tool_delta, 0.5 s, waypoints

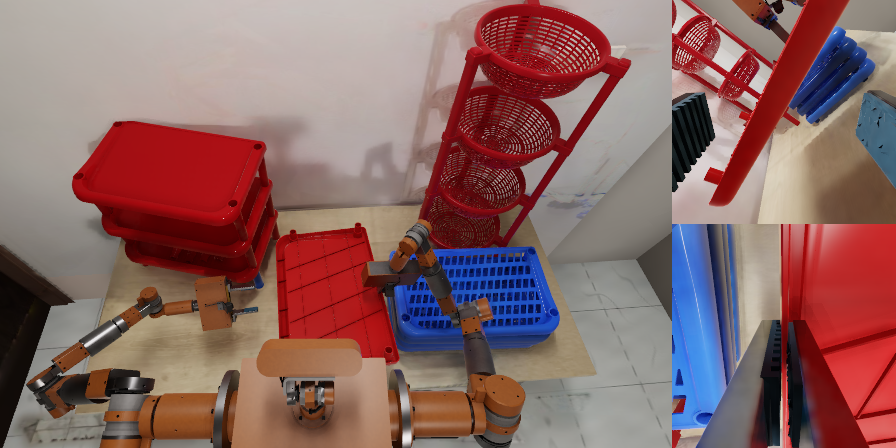R 164 1149 535, -12 99 5, -99 -11 -11, 2. L -242 1160 503, 99 2 16, 8 77 -63, 70. Camera 1444, 1 83 56, 100 -2 0

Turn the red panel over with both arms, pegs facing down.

R498500499500500502498 L502499514501503558499
